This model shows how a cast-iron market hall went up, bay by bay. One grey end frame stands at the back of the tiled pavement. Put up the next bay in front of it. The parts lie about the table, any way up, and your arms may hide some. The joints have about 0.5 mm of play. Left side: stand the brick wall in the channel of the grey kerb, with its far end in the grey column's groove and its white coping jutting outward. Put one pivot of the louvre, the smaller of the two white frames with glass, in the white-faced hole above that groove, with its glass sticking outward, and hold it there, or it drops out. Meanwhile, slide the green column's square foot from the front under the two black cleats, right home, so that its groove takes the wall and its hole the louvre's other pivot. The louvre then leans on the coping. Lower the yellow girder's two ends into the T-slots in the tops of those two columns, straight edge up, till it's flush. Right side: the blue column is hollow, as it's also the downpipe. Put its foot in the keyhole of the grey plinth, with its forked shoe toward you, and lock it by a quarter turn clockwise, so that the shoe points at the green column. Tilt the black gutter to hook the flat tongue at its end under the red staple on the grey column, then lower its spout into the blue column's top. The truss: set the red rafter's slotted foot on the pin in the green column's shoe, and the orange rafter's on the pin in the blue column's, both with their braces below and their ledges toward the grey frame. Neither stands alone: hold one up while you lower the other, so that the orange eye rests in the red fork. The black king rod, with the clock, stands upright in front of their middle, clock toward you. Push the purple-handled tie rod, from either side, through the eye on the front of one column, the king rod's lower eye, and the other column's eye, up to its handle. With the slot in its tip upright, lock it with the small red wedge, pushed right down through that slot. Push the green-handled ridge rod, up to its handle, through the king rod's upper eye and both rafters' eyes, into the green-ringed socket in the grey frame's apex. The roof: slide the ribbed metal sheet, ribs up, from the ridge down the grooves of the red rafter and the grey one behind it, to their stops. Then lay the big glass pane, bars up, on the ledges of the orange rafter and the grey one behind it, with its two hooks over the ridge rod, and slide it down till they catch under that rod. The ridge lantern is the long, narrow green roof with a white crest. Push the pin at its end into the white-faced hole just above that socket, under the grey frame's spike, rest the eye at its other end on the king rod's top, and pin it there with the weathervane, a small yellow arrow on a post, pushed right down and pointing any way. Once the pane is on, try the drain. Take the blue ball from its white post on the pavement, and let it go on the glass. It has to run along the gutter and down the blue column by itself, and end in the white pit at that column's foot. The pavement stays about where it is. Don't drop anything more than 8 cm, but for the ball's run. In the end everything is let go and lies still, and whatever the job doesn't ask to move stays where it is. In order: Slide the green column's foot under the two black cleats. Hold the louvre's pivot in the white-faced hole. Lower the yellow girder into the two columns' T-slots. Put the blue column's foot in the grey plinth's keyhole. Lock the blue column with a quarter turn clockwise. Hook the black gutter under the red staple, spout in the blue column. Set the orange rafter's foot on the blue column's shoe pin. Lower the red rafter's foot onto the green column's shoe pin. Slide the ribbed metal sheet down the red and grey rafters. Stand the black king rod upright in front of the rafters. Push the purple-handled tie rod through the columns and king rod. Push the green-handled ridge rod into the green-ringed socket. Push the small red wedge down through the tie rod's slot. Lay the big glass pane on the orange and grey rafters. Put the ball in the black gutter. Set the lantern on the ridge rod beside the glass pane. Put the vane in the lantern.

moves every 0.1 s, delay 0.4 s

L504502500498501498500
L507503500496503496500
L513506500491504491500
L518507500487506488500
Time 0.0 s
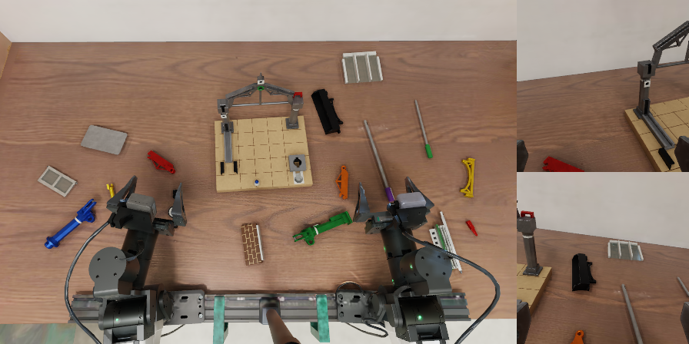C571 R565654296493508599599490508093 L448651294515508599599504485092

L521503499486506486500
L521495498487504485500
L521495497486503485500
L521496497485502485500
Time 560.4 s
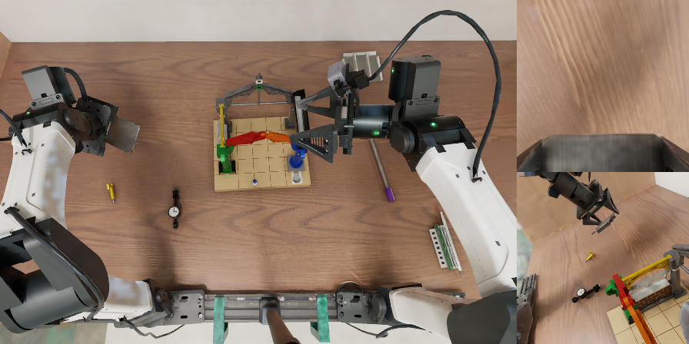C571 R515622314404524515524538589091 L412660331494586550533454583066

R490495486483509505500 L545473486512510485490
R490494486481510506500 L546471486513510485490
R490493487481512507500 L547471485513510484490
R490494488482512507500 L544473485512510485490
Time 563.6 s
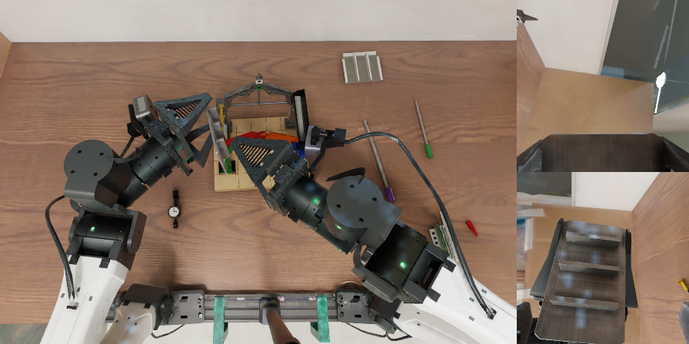C571 R493608291425518564519598494091 L481609311570501571487402514066

R505492500499505504500 L501502493
R503492499500504503500 L501502493
R502492498501503502500 L501502493
R502492498501502502500 L501502493
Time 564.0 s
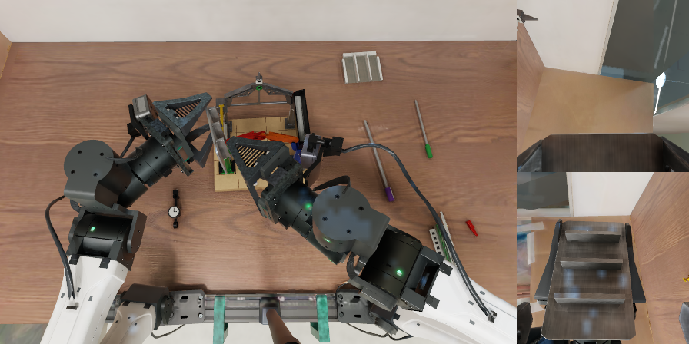C571 R492607291429519568514598487091 L481609311570501571487402514066

R502492498 L501502493
R502492498 L501502493
R502492498 L501501494
R502492498 L501500496
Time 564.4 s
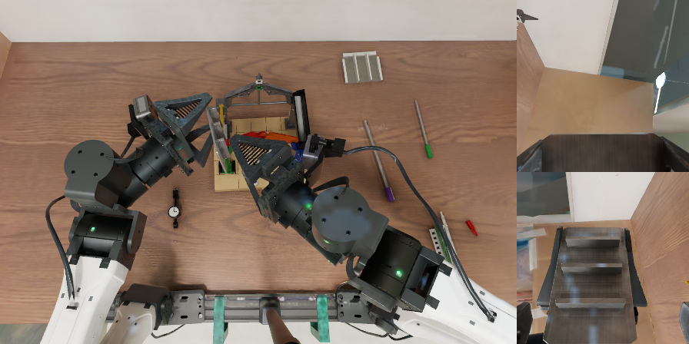C571 R492607291430519569513598486091 L481609311570500571487402514066

R502492498
R502493498
R502494498
R502495498
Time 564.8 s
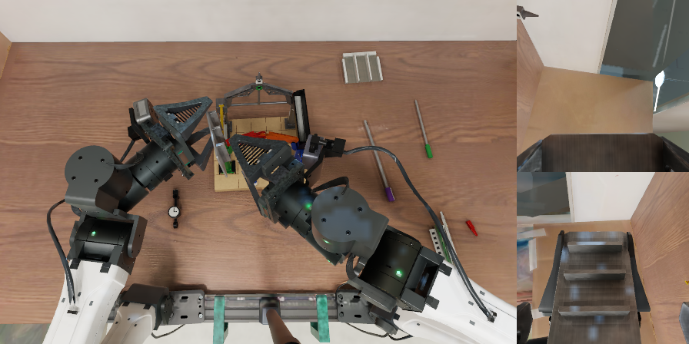C571 R492607291430519569513598486091 L481609309571499571487402512066

R502495498
R502495498
R501495498
R502495498
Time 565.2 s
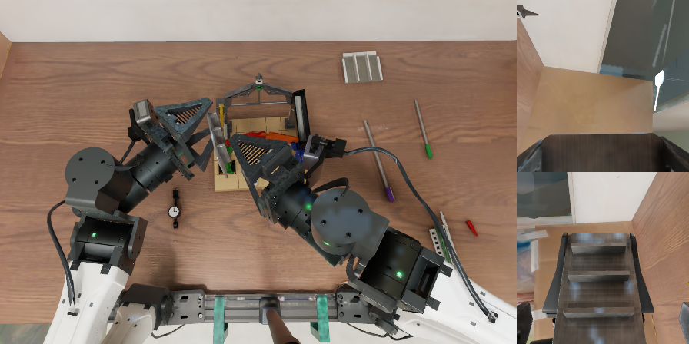C571 R492606291431519569513598486091 L481609309571499571487402512066

R502496499
R501497499
R501498499
R501498499
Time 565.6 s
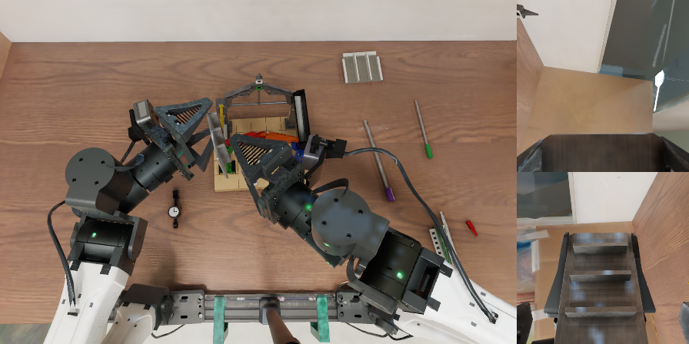C571 R492606291431518570512598486091 L481609309571499571487402512066

R501498499
R501498499
R501498499
R501498499
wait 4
R498501503
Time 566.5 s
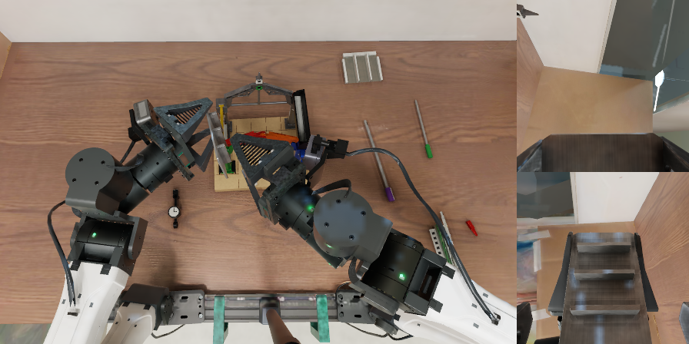C571 R493605291431518570512598487091 L481609309571499571487402512066

R496501507
R491503512
R487504515
R488506513
R490505513
R492502512501499500500
R492502512
R492504511
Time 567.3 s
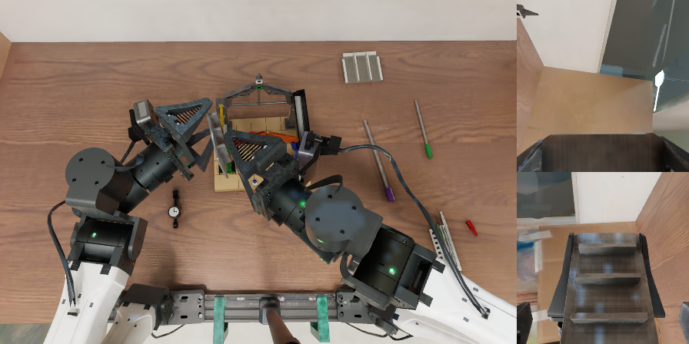C571 R489606293431518570512598486091 L481609309571499571487402512066

R493503510
R493503510
R493502510
R494503509
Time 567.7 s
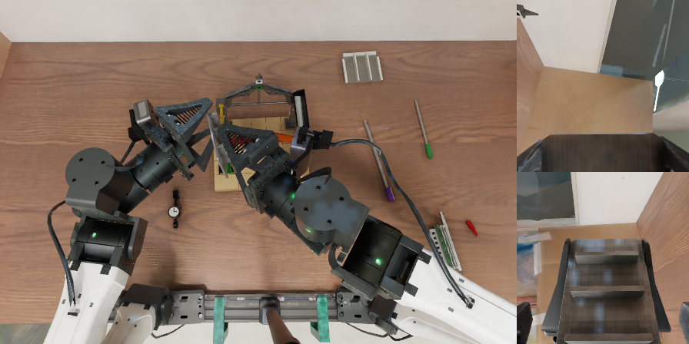C571 R487606295431517570511599487091 L481609309571499571487402512066

R496503508
R498502506
R498502506
R498501505
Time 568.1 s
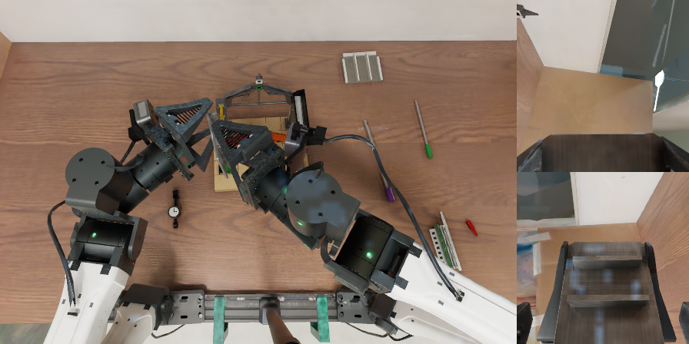C571 R485607297431517570511599487091 L481609309571499571487402512066

R498502505
R498502505
R498502505
R498502506
R498502505
R499502504
R499502503
R499501503
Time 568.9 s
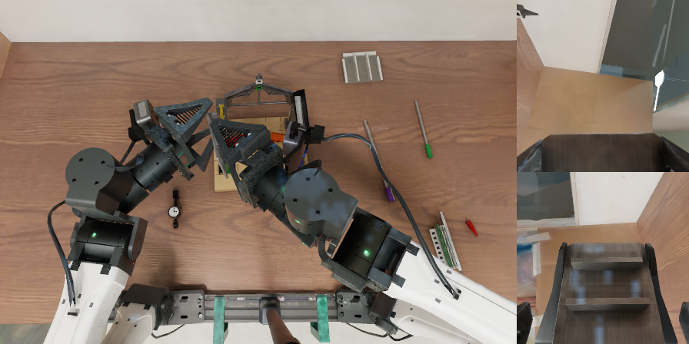C571 R485607297431517570511599487091 L481609309571499571487402512066

R499501504
R499502503
R499502503
R499502503
R499502503
R499502504
R499502503
R500501502
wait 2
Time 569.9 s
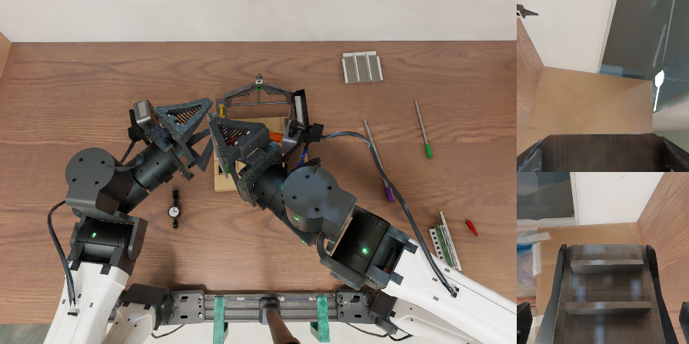C571 R485607298430517570511599487091 L481609309571499571487402512066

R500501501501499499460
R500500501501500499460
R500500500501500500460
R500503500500500499460
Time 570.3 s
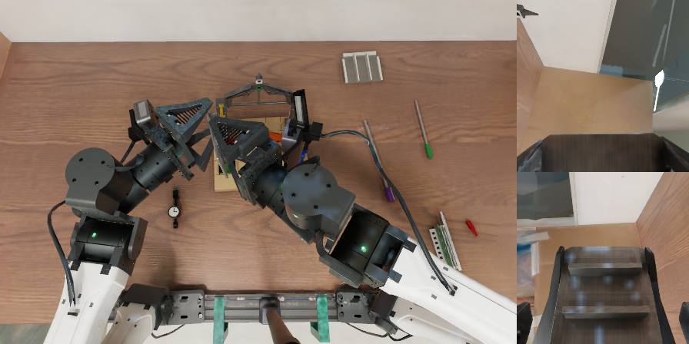C571 R485607298430517570511598487091 L481609309571499571487402512066

R500503500500500499460
R500503500500500499460
R500503500
R500503500
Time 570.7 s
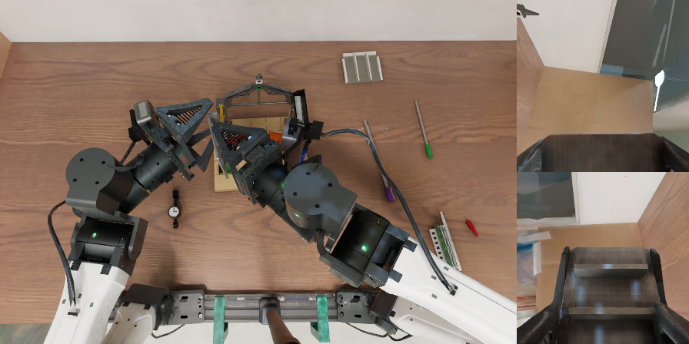C571 R485606298430516570511599488057 L481610309571499571487402512066

R500503500
R500503500
R500503500
R500503500
R500503500
R500503500
R500503500
R500503500
R500503500
R500503500
R500503500
R500503500500500499534
R500503500500500499534
R500503500500500499527
R500503500
R500502500
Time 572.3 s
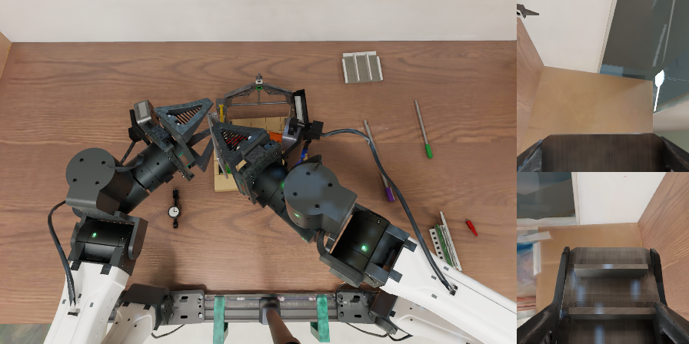C571 R485606298430516570511599488064 L481610309571499571487402512066

R500502500
R500502500
R500502500
R500502500
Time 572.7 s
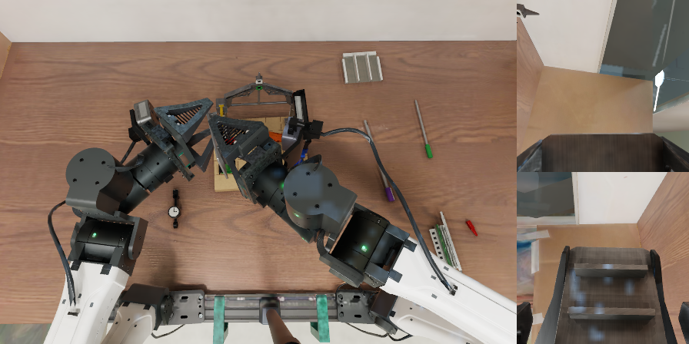C571 R485607298430516570513599489090 L481610309571499571487402513066

R500502500
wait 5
R501500497
R502500494500499500500
R505498491
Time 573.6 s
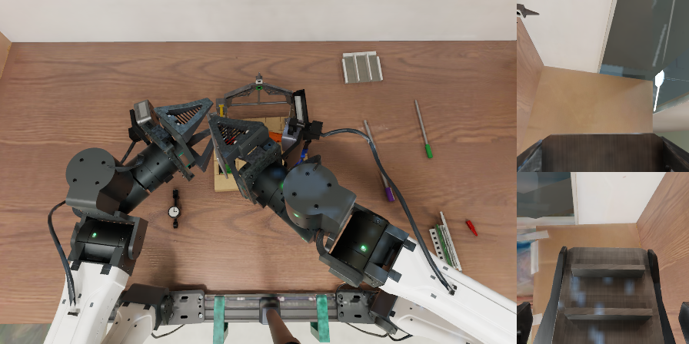C571 R485607298430517570512599488090 L481610309571499571487402513066

R507495490
R509491489
R508491489
R505493490
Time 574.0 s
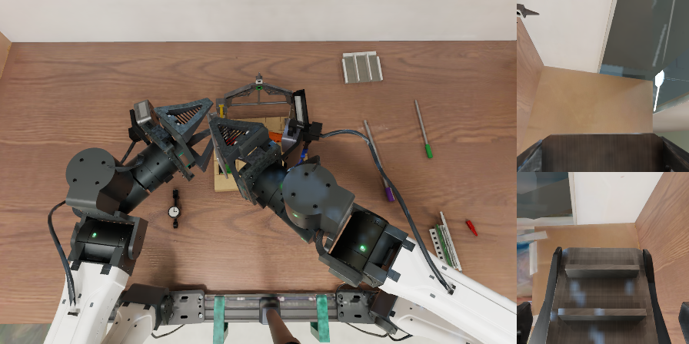C571 R485609298430518569513598487090 L481610309571499571487402513066

R505495490
R505495489
R505495491
R504493493
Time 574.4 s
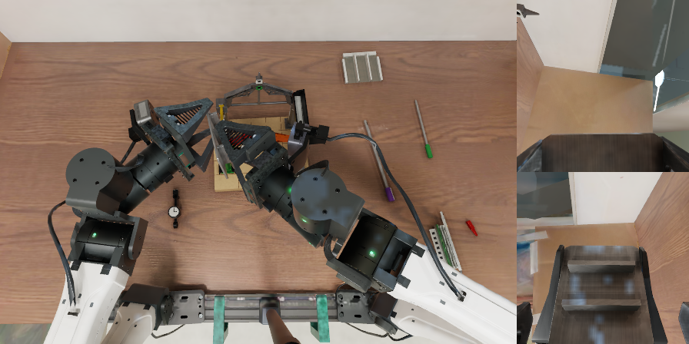C571 R487607297430517569512598487090 L481610309571499571487402513066

R503495494
R502496495
R502495495
R502495495
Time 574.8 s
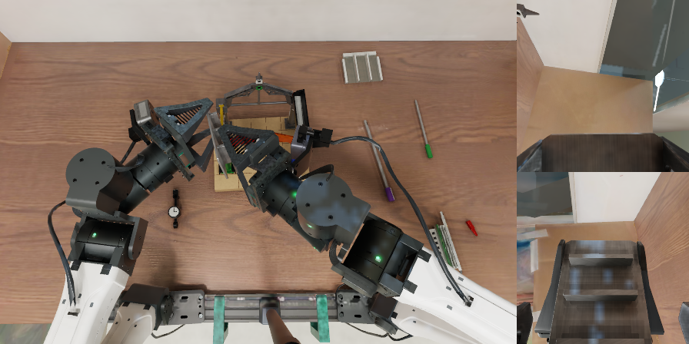C571 R488607295430517569512598487090 L481610309571499571487402513066

R502495495
R502495495
R502495495
R502495495
R502495496
R501497498
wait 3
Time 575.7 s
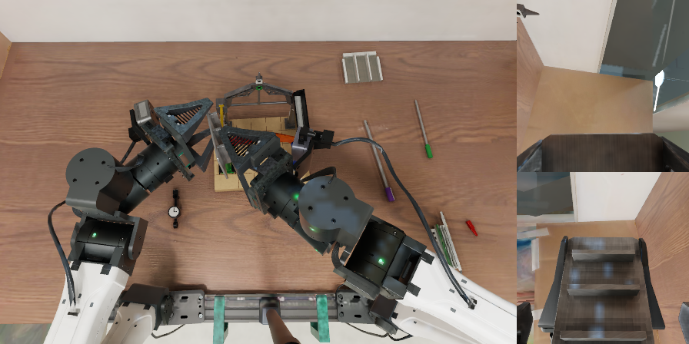C571 R489606294429517569512599488091 L481610309571499571487402513066

R499500503
R498500506
R495501508
R493501510
R491500510
R492496510
R494493509
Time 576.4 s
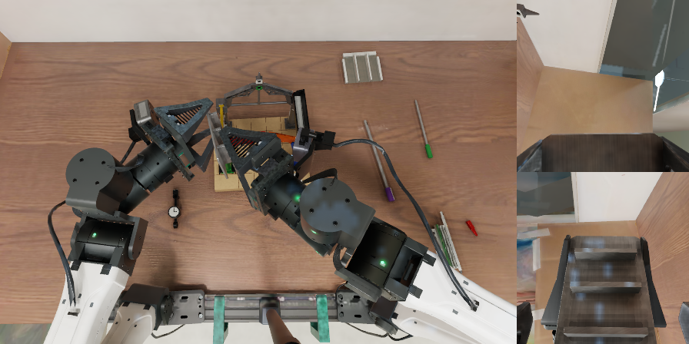C571 R488607294430517569512598488091 L481610309571499571487402513066

R494491509
R494490510
R495490510
R497489508
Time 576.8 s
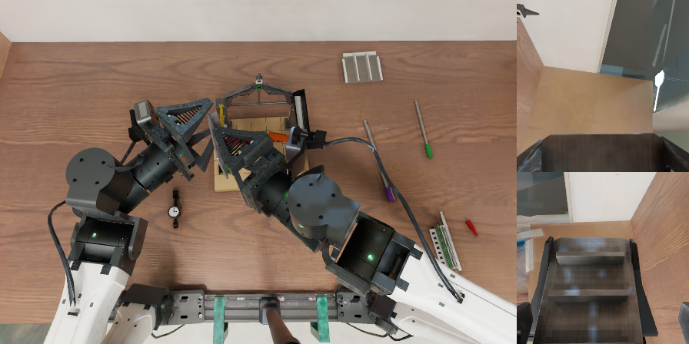C571 R486610296430520569514598486091 L481610309571499571487402513066

R497489507
R498489507
R498489507
R498489507
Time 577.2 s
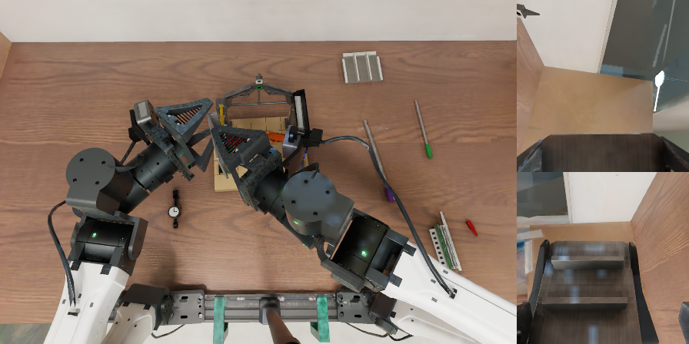C571 R485610297430519569514598487091 L481610309571499571487402513066

R498489507
R498489507
R498489504
R498490501
R499493500
R499495500
R499496500
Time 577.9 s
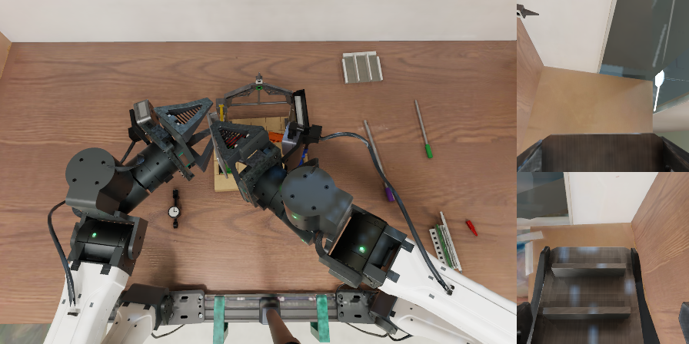C571 R485609298430519569513598487091 L481609309571499571487402512066

R499496500
R499496500
R499496500
R499496500
R500496500
R500497500
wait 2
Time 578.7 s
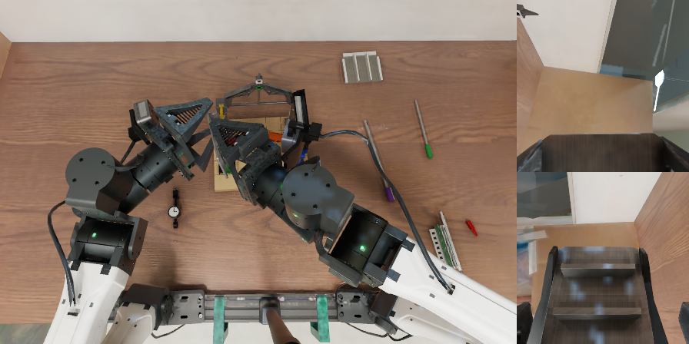C571 R485608298430518569512598487091 L481609309571499571487402512066

hold
R500499500500501500460
R500499500500501500460
R500500500500501500460
R500501500499500500460
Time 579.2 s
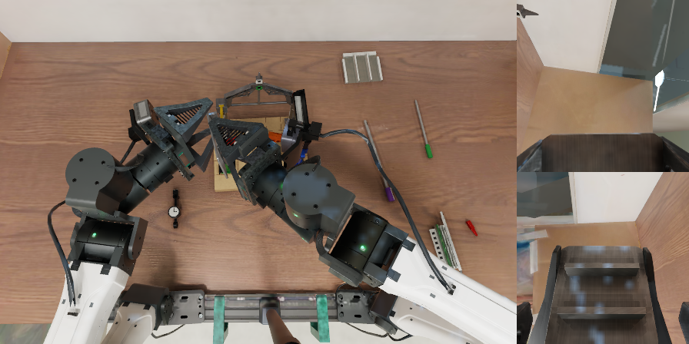C571 R485608298430517569512598488091 L481609309571499571487402512066

R500501500499500500460
R500501500499500500460
hold
hold
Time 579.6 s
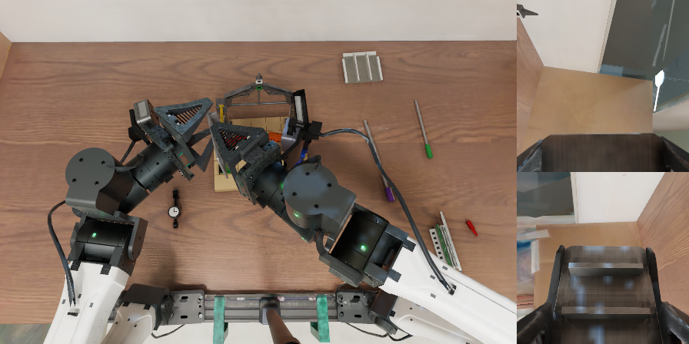C571 R485607298430517569512599488065 L481609309571499571487402512066

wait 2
R500501500499501500527
R500501500499501500527
R500501500499500500521
R500503499
R500503499
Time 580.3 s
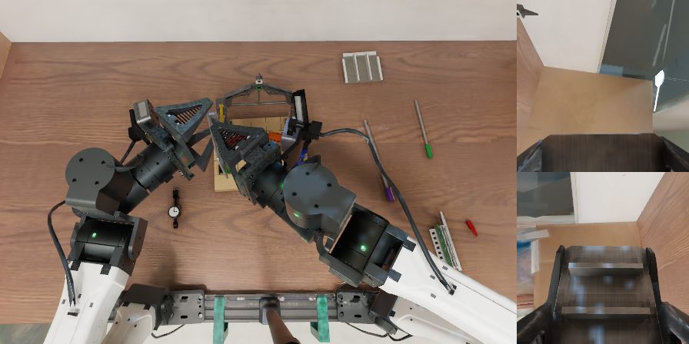C571 R485607298430517569512599488069 L481609309571499571487402512066

R501504500
R501503500
R501503500
R501503499
R501503499
R501503499
R500503499
R501503499
R500503500
R500503499
R500503499
R500503499
R500503499
R500503499
R502502496
R503502493
R505500491
R508498490
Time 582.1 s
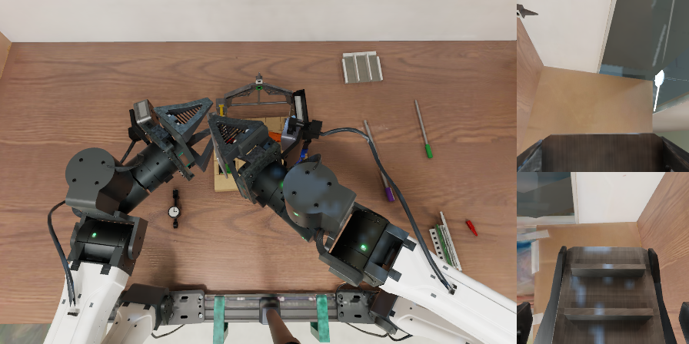C571 R485607299430517569512599488091 L481609309571499571487402512066

R509498489
R508501489
R505505491
R505508492
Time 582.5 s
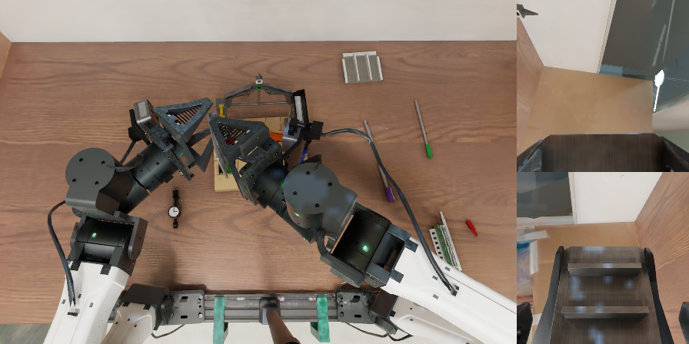C571 R486606298430517569512598487091 L481609309571499571487402512066

R506510492
R505510492
R504510494
R502511495
